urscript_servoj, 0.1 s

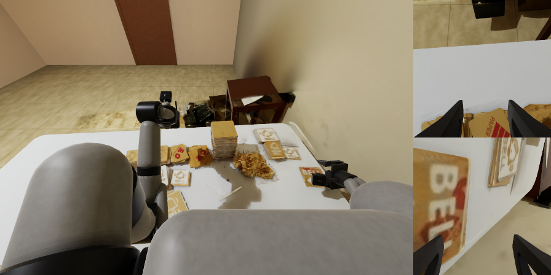R joints 31 26 47 -105 -56 -47 -32, 420 -445 36, 81 11 -58, 57 8 82, 59. L joints 1 7 5 -132 15 86 8, 566 219 180, 69 1 -72, 1 -100 -1, 37. Torso joints 609. Base. Camera 66 59 603, 69 0 -72, 0 -100 0
servoj([0.5374, 0.4526, 0.8150, -1.8380, -0.9812, -0.8227, -0.5568]) # right
rq_move(87) # right
servoj([0.0111, 0.1160, 0.0847, -2.3107, 0.2569, 1.5078, 0.1325]) # left
rq_move(149) # left
set_torso([0.609])
set_base([0.000, 0.000, 0.0000])

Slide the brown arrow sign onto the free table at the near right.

servoj([0.5436, 0.4530, 0.8124, -1.8395, -0.9851, -0.8301, -0.5534]) # right
rq_move(85) # right
servoj([0.0141, 0.1049, 0.0793, -2.3161, 0.2218, 1.5128, 0.1026]) # left
rq_move(147) # left
set_base([0.000, 0.000, 0.0004])
